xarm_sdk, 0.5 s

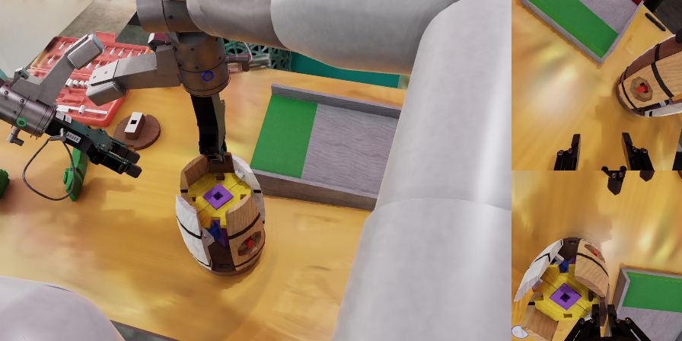R 458 -21 173, 2 -1 -100, 99 11 2, 10. L 481 140 100, 5 -74 -67, -79 -44 43, 51. Camera 12 -202 725, 60 17 -78, 19 -98 -8
right.set_servo_cartesian([458.4, -21.3, 173.2, 178.8, 0.8, 96.3])
right.set_gripper_position(124)
left.set_servo_cartesian([481.4, 140.5, 99.7, 147.3, -37.4, -39.4])
left.set_gripper_position(616)

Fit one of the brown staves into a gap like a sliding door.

right.set_servo_cartesian([459.4, -22.1, 166.5, 178.6, 0.9, 96.2])
right.set_gripper_position(0)
left.set_servo_cartesian([481.2, 140.2, 99.5, 147.3, -37.3, -39.4])
left.set_gripper_position(620)
